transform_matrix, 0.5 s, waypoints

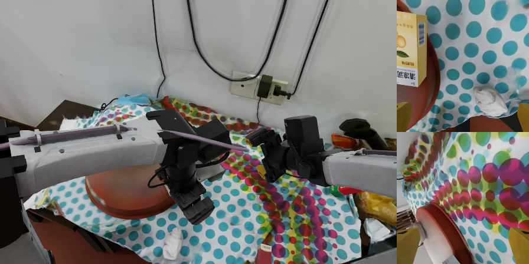R 341 -162 88, 58 46 -67, -53 -40 -75, 79. L 188 29 122, 8 -2 -100, -79 -61 -5, 92. Camera -97 -6 674, 66 1 -75, 1 -100 0
right matrix: 0.614 -0.530 0.585 0.341 -0.789 -0.402 0.464 -0.162 -0.011 -0.747 -0.665 0.088; gripper: 0.079
left matrix: 0.606 -0.792 0.077 0.188 -0.793 -0.609 -0.015 0.029 0.059 -0.052 -0.997 0.122; gripper: 0.092

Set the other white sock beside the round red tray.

right matrix: 0.534 -0.805 0.257 0.299 -0.845 -0.503 0.181 -0.030 -0.017 -0.314 -0.949 0.113; gripper: 0.078
left matrix: 0.931 -0.265 0.251 0.350 -0.270 -0.963 -0.013 0.148 0.246 -0.055 -0.968 0.135
